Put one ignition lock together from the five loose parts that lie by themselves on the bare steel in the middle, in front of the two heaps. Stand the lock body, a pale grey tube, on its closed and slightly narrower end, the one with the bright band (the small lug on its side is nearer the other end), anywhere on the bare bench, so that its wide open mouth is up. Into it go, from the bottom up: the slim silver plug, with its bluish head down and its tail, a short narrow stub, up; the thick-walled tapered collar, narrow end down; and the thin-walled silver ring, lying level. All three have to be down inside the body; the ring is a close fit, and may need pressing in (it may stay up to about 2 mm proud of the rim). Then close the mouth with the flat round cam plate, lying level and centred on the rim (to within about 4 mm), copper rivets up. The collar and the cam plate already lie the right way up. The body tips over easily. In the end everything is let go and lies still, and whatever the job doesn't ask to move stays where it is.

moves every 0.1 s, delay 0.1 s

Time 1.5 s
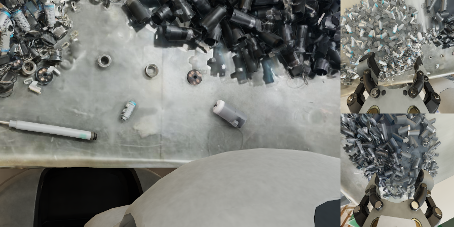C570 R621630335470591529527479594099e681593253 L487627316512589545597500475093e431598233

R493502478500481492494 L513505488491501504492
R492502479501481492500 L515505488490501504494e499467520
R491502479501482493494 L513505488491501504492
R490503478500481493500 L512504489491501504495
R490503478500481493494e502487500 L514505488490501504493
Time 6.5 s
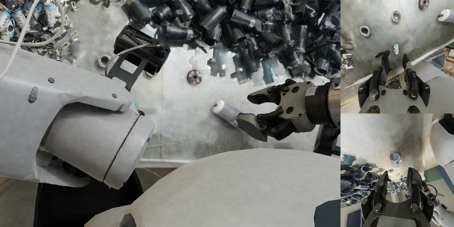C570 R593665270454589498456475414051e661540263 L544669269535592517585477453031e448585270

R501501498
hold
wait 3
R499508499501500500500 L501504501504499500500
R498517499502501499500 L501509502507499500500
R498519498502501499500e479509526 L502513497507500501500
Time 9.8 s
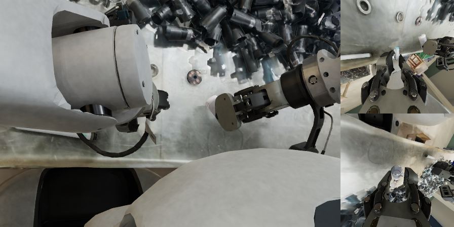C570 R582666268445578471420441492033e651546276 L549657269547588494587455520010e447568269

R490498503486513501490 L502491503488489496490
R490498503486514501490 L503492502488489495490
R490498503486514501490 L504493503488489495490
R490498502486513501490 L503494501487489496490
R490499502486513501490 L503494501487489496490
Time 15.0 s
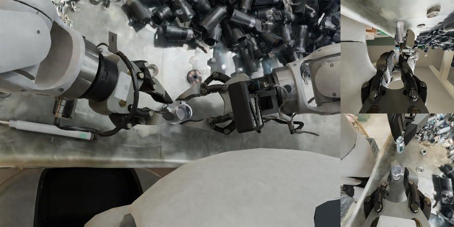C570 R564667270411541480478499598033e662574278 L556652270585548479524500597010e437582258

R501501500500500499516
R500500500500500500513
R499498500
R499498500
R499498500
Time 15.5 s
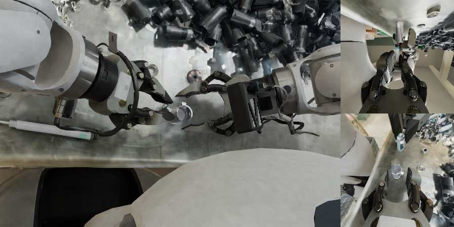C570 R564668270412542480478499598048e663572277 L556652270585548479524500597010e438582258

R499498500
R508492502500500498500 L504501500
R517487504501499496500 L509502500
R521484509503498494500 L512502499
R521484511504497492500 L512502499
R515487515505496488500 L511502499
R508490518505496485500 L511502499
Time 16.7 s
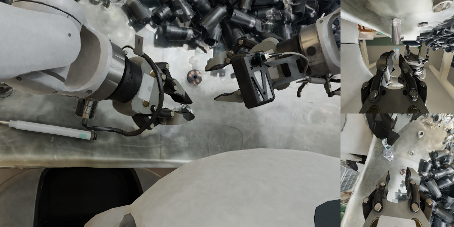C570 R576661282439577478465499594041e657549274 L564654270585548480523500597010e443584265

R500496510503497492500 L503501499
R500497509502497492500 L503500499
R500497509503497494500 L503500499
R500497508503497494500 L503500499
R500498505501498496500 L502501500
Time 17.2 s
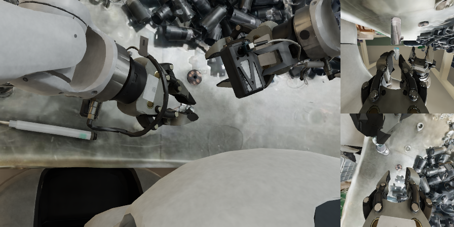C570 R577660286451584479461500592041e649544275 L565654270585548480523500597010e444585266

R499497505501498496495 L502501500
R500498506502498495495 L503500499
R500497507502497495500 L504500499
R500498504501498497500 L502500499
R499498502
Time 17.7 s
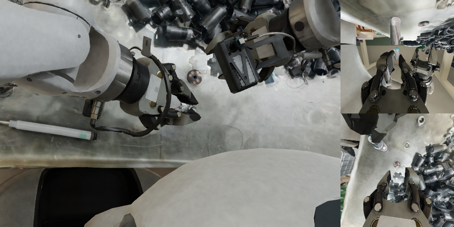C570 R577660289457588479458501591036e645541276 L566654270585548480523500597010e445585266

hold
R498499500
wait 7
L502503498
L503505497
L502505498
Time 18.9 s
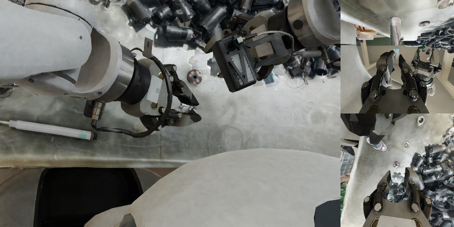C570 R577660289458588479458501591036e645541276 L567655270585548479524500597010e445586267

L500505499
L500506500
L500505500
L500505500
L500506500
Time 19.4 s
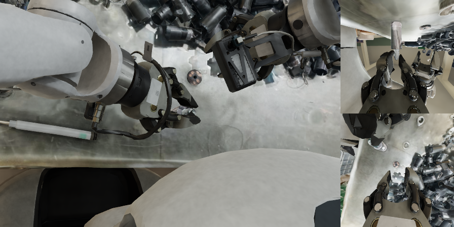C570 R577660289458588480458501591036e645541276 L567657269585548479524500597010e446587267

L500505500500500500514
L499502500500500500508
L499500500500500500506
hold
hold
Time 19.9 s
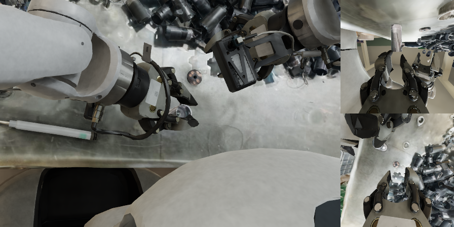C570 R577660289458588480458501591036e645541276 L567658269585548479524499597018e446587267

hold
hold
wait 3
L495489501500497500511
L489479501500495501511
L477483499500491501509
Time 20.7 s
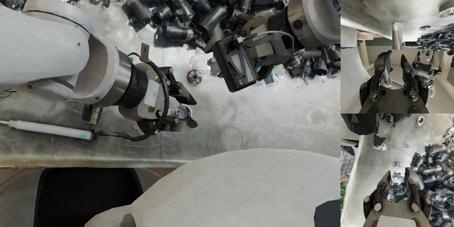C570 R577660289458588480458501591036e644541276 L565654269585549482521500598027e442586263

L469492498501489501500
L467499496500490502500
R489502501500505499500 L467498496500490502500
R479504501501509498500 L465498496500489502500
R480504497500506498500 L473499497499491501500
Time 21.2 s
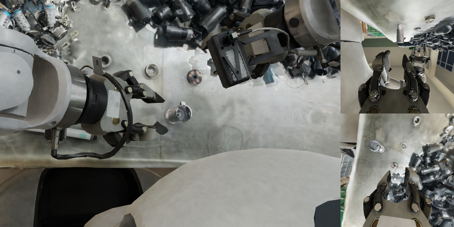C570 R572660291457589484465500594036e641541277 L549652267586551498503500600029e431581245

R476505496499507497500 L477500497499492501500
R469507500500511496500 L476499497500492501500
R468507499500510496500 L477499497500493501500
R468507498500510496500e478510512 L480499498500493501500
R465507500501512496500e477512512 L480499498500493501500
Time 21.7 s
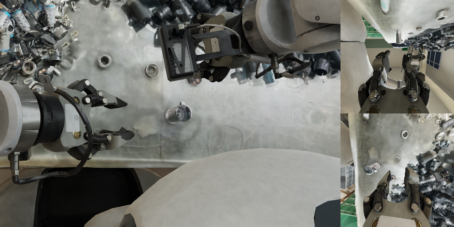C570 R559663291461592492483502599036e629542281 L538651266584553508490500600029e425578226

R468506498500510497500 L482500497500494501500
R468506498500509496500 L483500498499495501500
R468506500500511496500 L484500497499495501500
R474505499500507498500 L489500499500496501500
R479505499500505498500e486512506 L492500498500497500500
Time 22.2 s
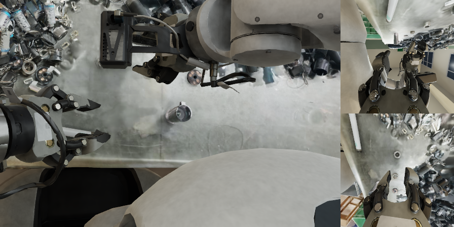C570 R544665290466594499502502600036e618546285 L530651265583554516482499598029e425575212

R481505501500506498500e487512506 L492501498500498500500
R481504499500506499500 L491501498499497500500
R489503499500504499500 L495501499
R493506499 L498501499e500496501
R494508501500502500500
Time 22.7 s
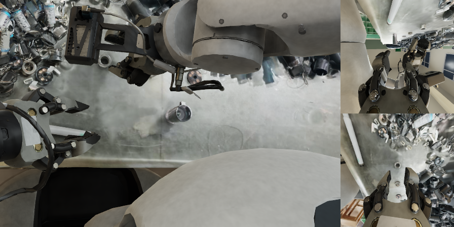C570 R537667291468595502511501599036e612550287 L527651265582554518478500598029e425574207

R495508500 L500501498
R496507500500502499500
R497505500
R498505500
R499506500
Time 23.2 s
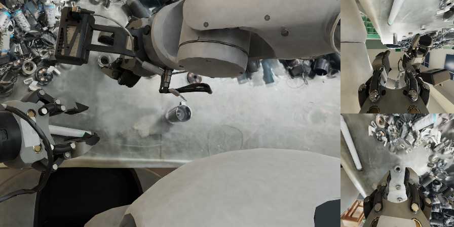C570 R536670290469595503513501599036e609553288 L527651264582554518479500598029e425574208

R500507501
R501505501
R500503501
hold
hold
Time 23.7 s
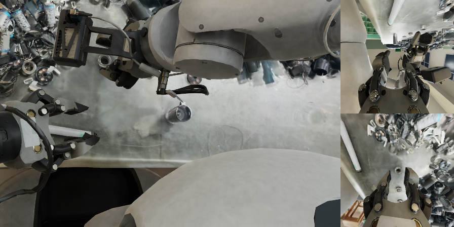C570 R535672290469595503513501599036e609554288 L527651264582554518479500598029e425574208

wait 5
R500503501
R500505501
R500506500500500500494
R500505500500500500494
R500503500500500500477
R500501500500500500480
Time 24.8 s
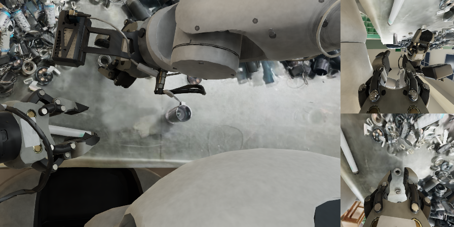C570 R535674291469595503513501599025e608555289 L527651264582554518479500598029e425574208

R500500500500500500487
R500500500500500500492
R500500500500500500492
R500500500500500500492
R503487498500498500490
R505474496500497500490
R514471490500492501490
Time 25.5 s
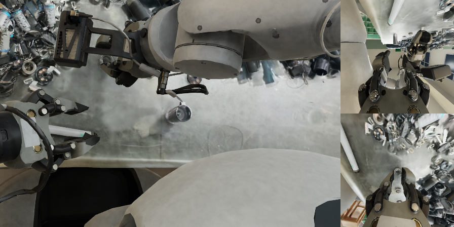C570 R537670290470595503511501599019e610553288 L527651264582554518479500598029e425574208

R522476483500487501490
R523483484500489500490
R523484484500489500490e525487493
R525483482500487500490e528487491
R521486484499490500490
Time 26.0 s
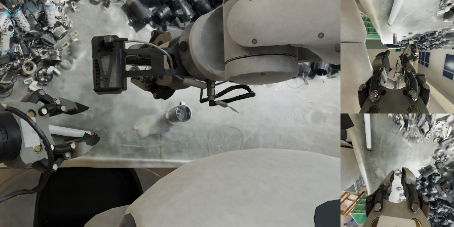C570 R547661282469595495488501599019e620543284 L527651264582554518479500598029e425574208

R521488485500489500490
R524491483500487500490
R518493487500491500490
R515497490500493500490
R514500489500493500490
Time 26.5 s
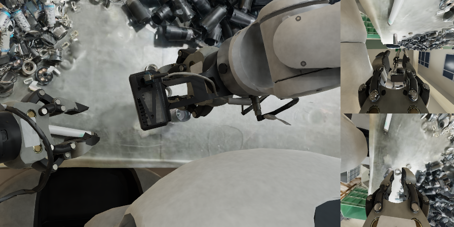C570 R556658276470595491471500596019e628539280 L527651264582554518479500598029e425574208

R515501488499493500490
R509500492499496500490e511502499
R507500494500497500490e510503499
R506500493500496501490
R507501493499496500490
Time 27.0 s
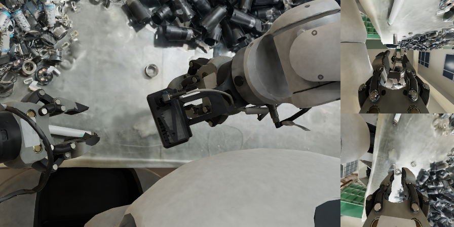C570 R561658272471595488462500593019e632539279 L527651264582554518479500598029e425574208

R507501494499497500490
R505500496
R505500495500498500490
R505500495500497500490
R505501494499497500490
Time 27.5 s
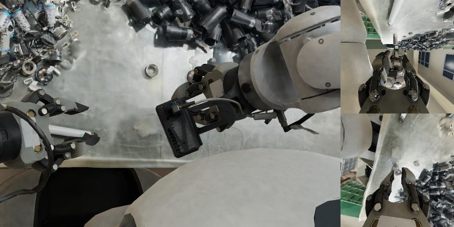C570 R564659270472595487458500591019e634539279 L527651264582554518479500598029e425574208

R504500496
R502500498
R501499498
hold
hold
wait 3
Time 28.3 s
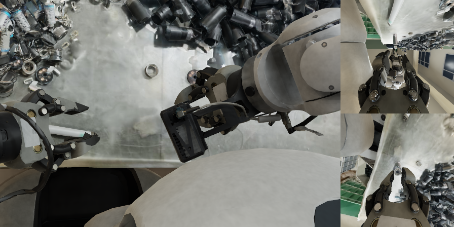C570 R565659269472595486457501590019e634539279 L527651264582554518479500598029e425574208

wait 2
R500503500
R500506500
R500506500
R499505501
R499506502
R500504502
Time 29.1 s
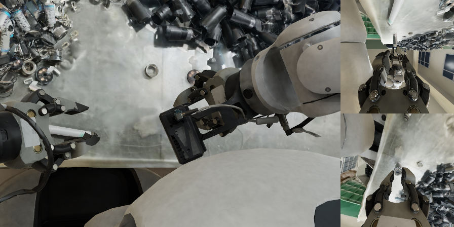C570 R565661269472595485457501590019e634540280 L527651264582554518479500598029e425574208

R500502501
hold
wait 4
R499501502
R499501502
hold
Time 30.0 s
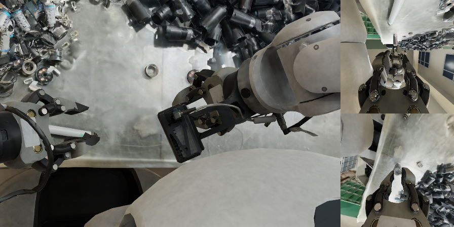C570 R564662269472595486457501590019e633541280 L527651264582554518479500598029e425574208

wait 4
R500500499
hold
hold
R500500499500500500514
R500500499500500500508
R500500499500500500505
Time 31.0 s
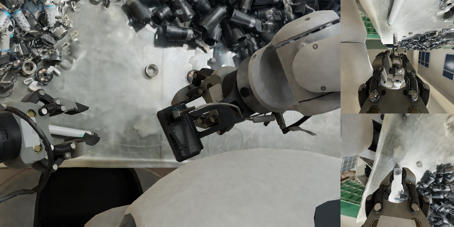C570 R564662270472595486457501590028e633541280 L527651264582554518479500598029e425574208

hold
hold
hold
R501495500
R501490500
R495487510500502500500
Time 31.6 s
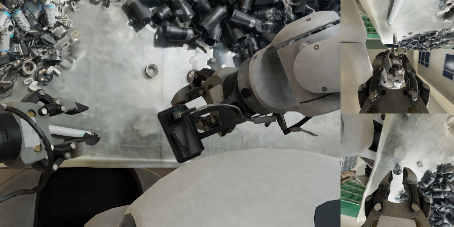C570 R565660269472595485457501590027e633540280 L527651264582554518479500598029e425574208

R491487520501503500500
R486493532502504500500
R484499535501505500500
R487502527500504500500e494510509
R489510523500504499500e493515512
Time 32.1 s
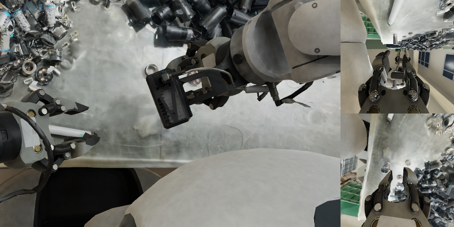C570 R559658281472595488463501593027e631541280 L527651264582554518479500598029e425574208

R489516521500505499500
R492513515501504500500
R497514507500502500508
R499516504500502500508
R499517504500502499506
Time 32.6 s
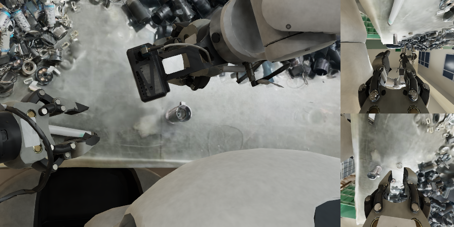C570 R556665287472595490468501595033e628546285 L527651264582554518479500598029e425574208

R500510502
R500508502
R500508503
R500509502500501500500
R500508502e502509504
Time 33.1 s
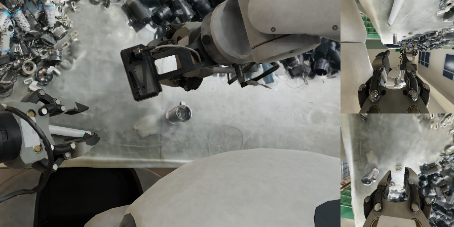C570 R555669287472595490469501595034e626550287 L527651264582554518479500598029e425574208

R500506502e503507503
R500505502
R500505503
R500505502
R500503502
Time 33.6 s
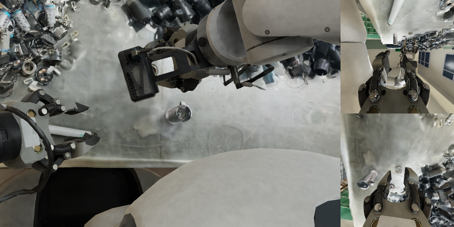C570 R555672287472595490469501595034e626552288 L527651264582554518479500598029e425574208

R500501502
R500500502
R500500502
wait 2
R500503502
R500506501
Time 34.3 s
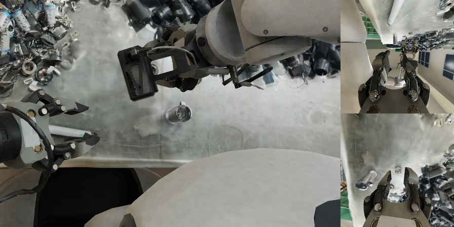C570 R555673288472595490469501595034e626553288 L527651264582554518479500598029e425574208

R500507501500501500495
R500506500500501500495
R500503500500500500478
R500501500500500500480
R500500501500500500487
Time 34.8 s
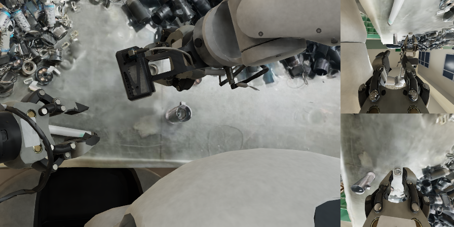C570 R555675288472595490470501595019e626554289 L527651264582554518479500598029e425574208

R500500500500500500492
R500500500500500500492
R500500500500500500492
R501487498499499501490
R502473497499498502490
R504465492497496509490
R506464486496494514490
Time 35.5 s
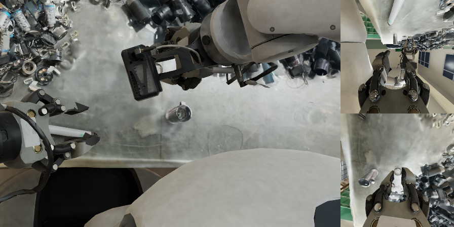C570 R555667286467594487466502594019e632552286 L527651264582554518479500598029e425574208

R511470481494494515490
R513475478494494515490e553508482
R513487479495496512490e545514486
R509495481496498509490
R508499484497499506490
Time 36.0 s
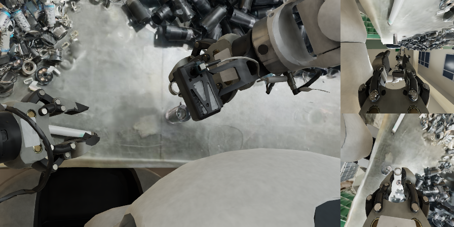C570 R561657276450583475456500590019e650552280 L527651264582554518479500598029e425574208

R507500487497499504490
R506501489498499503490
R504501490499499503490
R503501491
R502501494498500501490
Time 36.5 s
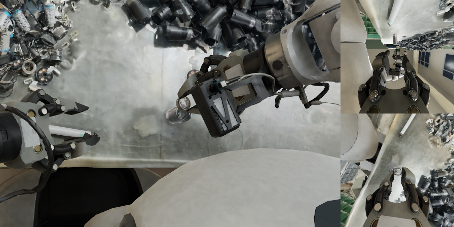C570 R563658272446579472455500589019e656555277 L527651264582554518479500598029e425574208

R502501494498499502490
R503501494
R504501495499500502490
R502500495
R501500497
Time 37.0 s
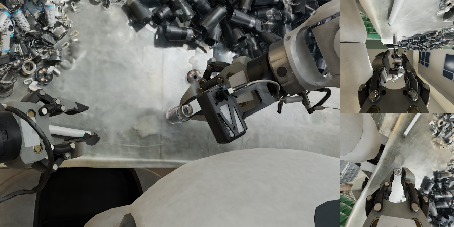C570 R564658270444577471454500589019e658556277 L527651264582554518479500598029e425574208

hold
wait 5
R501503501501500499490
R502506502501500498490
R502505501
R502504502502500496490
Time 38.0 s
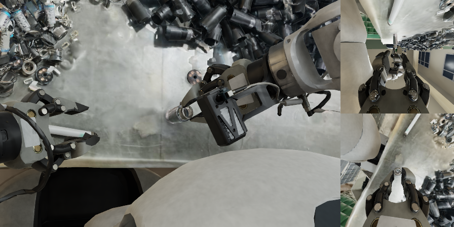C570 R565659269445578471454501589019e657556277 L527651264582554518479500598029e425574208

R502505504503500494490
R500503501504499491490
R498501500506499489490
R497500499508498487490
R497500498508498486490
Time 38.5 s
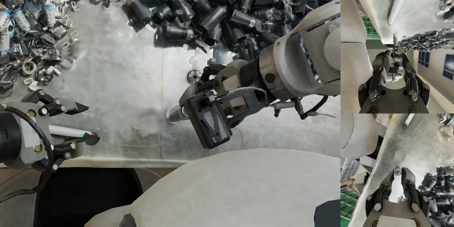C570 R566661270459588478455501589019e650552279 L527651264582554518479500598029e425574208

R497500498507498486490
R497500498507498487490
R497500499504498493490e483496504
R498499499e496501502
hold
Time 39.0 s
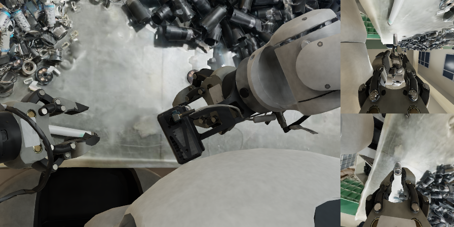C570 R565662269474595485454502589019e638546282 L527651264582554518479500598029e425574208

R499499502
R499499502
R499499502
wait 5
R500500500500500500514
R500500500500500500510
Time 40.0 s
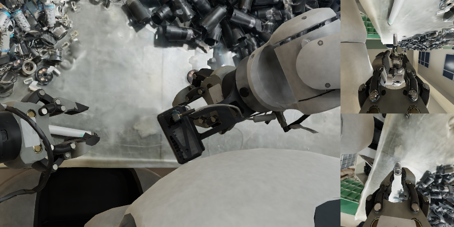C570 R565661269474595485454501589021e639547282 L527651264582554518479500598029e425574208

R500500500500500500507
hold
hold
hold
R500495500
R500490500
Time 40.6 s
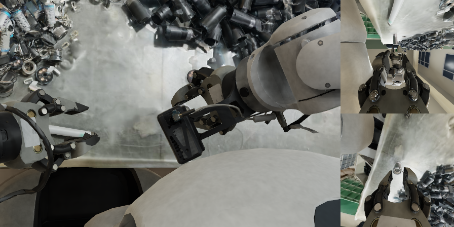C570 R565661270474595485454502589028e639546281 L527651264582554518479500598029e425574208

R505488508501502499500
R511489516501504498500
R516495526502506496500
R519501532503507495500
R516503525502506497500e510504498
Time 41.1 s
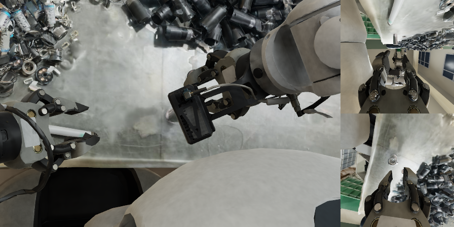C570 R570657279478597489460501591028e642544279 L527651264582554518479500598029e425574208

R513512520501506497506e506510504
R512519517501506496506
R509516511500505497505
R504516504500503498508
R502518501500502498507
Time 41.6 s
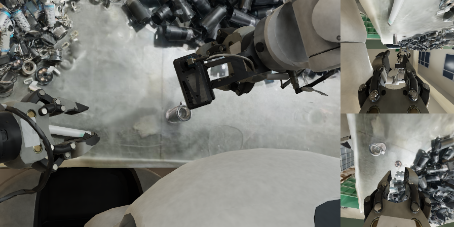C570 R575663287481598493468500595036e643547280 L527651264582554518479500598029e425574208

R502519499
R501512498500501499500
R501510498
R501510498
R501510498
